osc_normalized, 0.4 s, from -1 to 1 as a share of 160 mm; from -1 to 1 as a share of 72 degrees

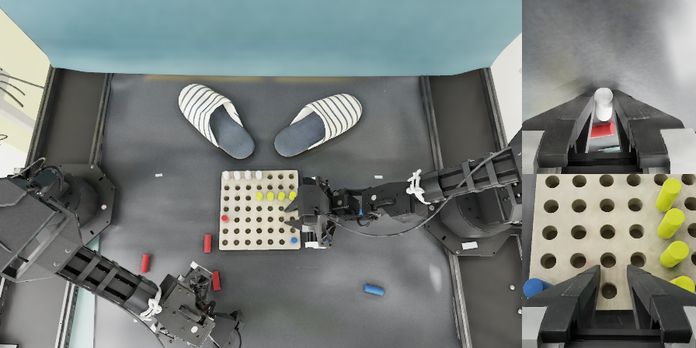R -21 -54 29, 0 71 -70, 100 1 0, 21. L -187 202 12, 25 44 -86, -86 50 0, 11. Camera -156 2 783, 30 2 -95, 2 -100 -1

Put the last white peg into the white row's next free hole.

[0.004, 0.000, 0.004, 0.000, 0.000, 0.000, 0.33, 0.143, -0.119, 0.359, -0.236, 0.076, 0.040, 1.00]
